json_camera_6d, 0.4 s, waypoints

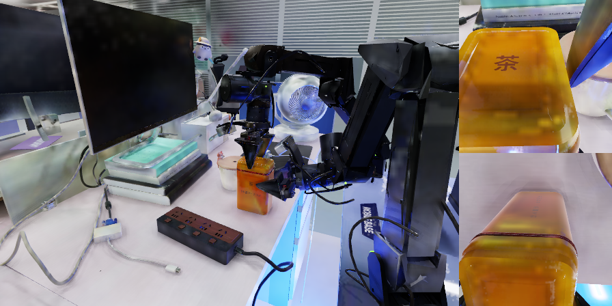R 65 20 655, -4 97 26, 44 -21 87, 61. L 90 70 660, -86 14 49, 43 -30 85, 60. Camera 377, 0 -94 -35
{"right": {"position": [0.065, 0.020, 0.655], "rotation": [-0.899, -0.144, 0.413, 0.436, -0.215, 0.874], "gripper": 0.061}, "left": {"position": [0.090, 0.070, 0.660], "rotation": [-0.266, -0.942, -0.203, 0.434, -0.305, 0.848], "gripper": 0.060}}

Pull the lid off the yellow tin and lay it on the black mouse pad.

{"right": {"position": [0.066, -0.002, 0.647], "rotation": [-0.897, -0.141, 0.419, 0.437, -0.143, 0.888], "gripper": 0.021}, "left": {"position": [0.090, 0.070, 0.660], "rotation": [-0.266, -0.942, -0.204, 0.434, -0.306, 0.847], "gripper": 0.019}}
